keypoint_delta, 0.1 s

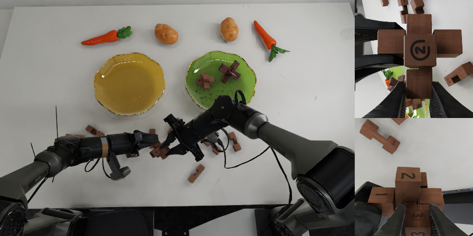R -29 720 193, -66 72 -21, 62 36 -70, 17. L -73 725 216, 84 47 26, -49 87 1, 17. Camera 850, 0 93 37, 100 0 0

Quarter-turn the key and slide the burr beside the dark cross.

R501501499508504493489492512 L500500500508487500493514500
